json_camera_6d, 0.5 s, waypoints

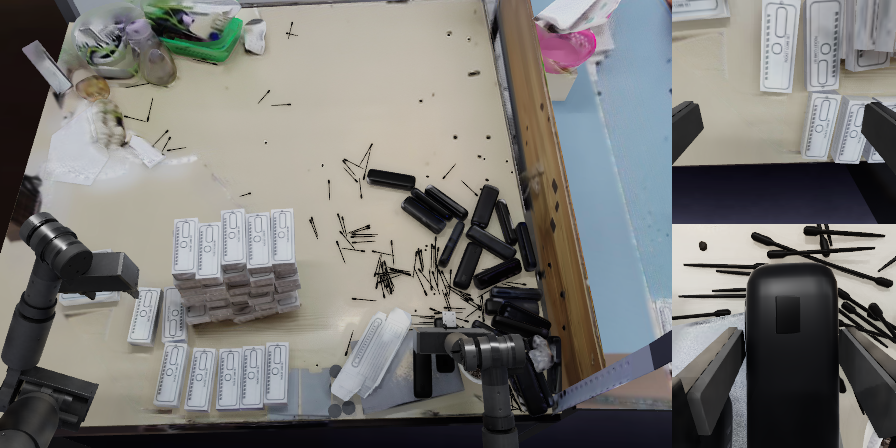R 240 244 1350, 3 6 100, 100 1 -4, 44. L -440 138 1199, 4 43 90, 100 -3 -3, 80. Camera 1354, -1 -46 -89
{"right": {"position": [0.240, 0.244, 1.350], "rotation": [0.013, -0.998, 0.061, 0.999, 0.011, -0.035], "gripper": 0.044}, "left": {"position": [-0.440, 0.138, 1.199], "rotation": [-0.012, -0.902, 0.431, 0.999, -0.030, -0.035], "gripper": 0.080}}

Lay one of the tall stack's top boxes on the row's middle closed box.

{"right": {"position": [0.239, 0.240, 1.341], "rotation": [0.013, -0.998, 0.061, 0.999, 0.011, -0.036], "gripper": 0.048}, "left": {"position": [-0.439, 0.140, 1.200], "rotation": [-0.012, -0.902, 0.431, 0.999, -0.031, -0.035], "gripper": 0.080}}
